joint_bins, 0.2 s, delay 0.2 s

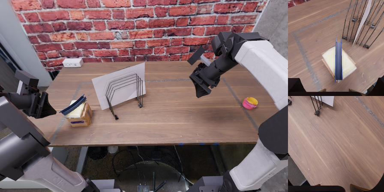R joints 3 97 102 -74 -19 -45, 346 -204 214, 31 34 -89, 78 -62 3, 59. L joints 50 100 94 -76 47 80, 289 448 184, 61 -40 -68, -55 -83 0, 46. Camera -73 53 630, 70 -1 -72, -2 -100 -1

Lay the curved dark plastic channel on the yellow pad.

128 128 128 128 128 128 201 131 130 133 120 128 134 157
